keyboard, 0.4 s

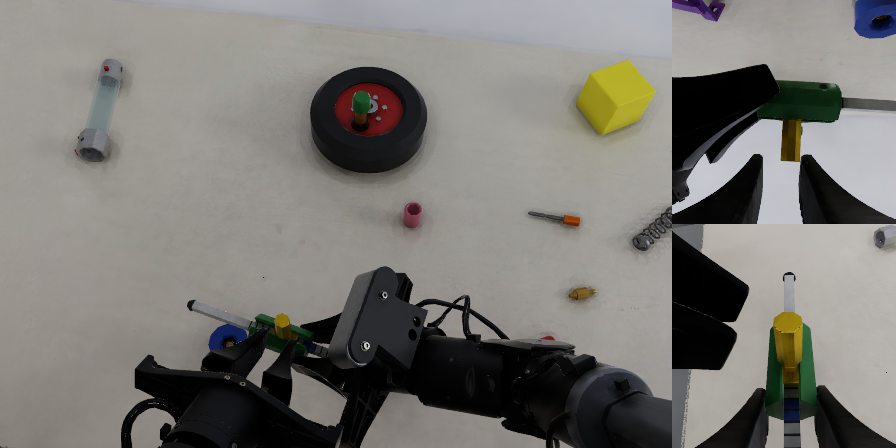R -24 606 203, -82 51 26, 34 6 94, 27. L -54 550 180, 31 54 78, -94 3 35, 20. Camera 722, 0 87 49, 100 0 0

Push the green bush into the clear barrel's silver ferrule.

R> x27 L> a41 r21 w26 k11 q16 l14 z4
